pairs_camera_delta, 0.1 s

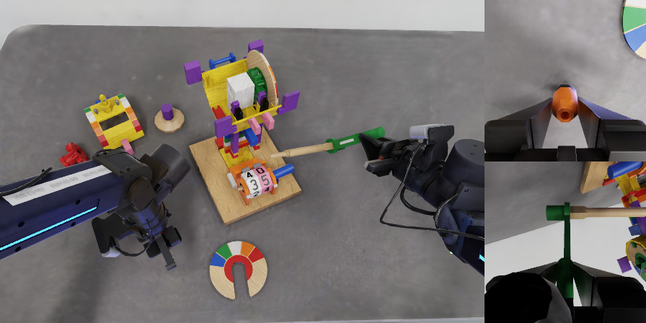R 228 -43 659, -50 -56 66, -84 12 -53, 18. L -151 141 684, 1 50 86, 51 74 -44, 27. Camera 700, 2 -51 -86

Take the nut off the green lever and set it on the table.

R: position x=+16 y=-28 z=-18 rotation rx=+12.4 ry=+3.9 rz=+0.9 grip=-18 | L: position x=-7 y=+2 z=+0 rotation rx=-0.5 ry=-1.8 rz=+1.1 grip=-27
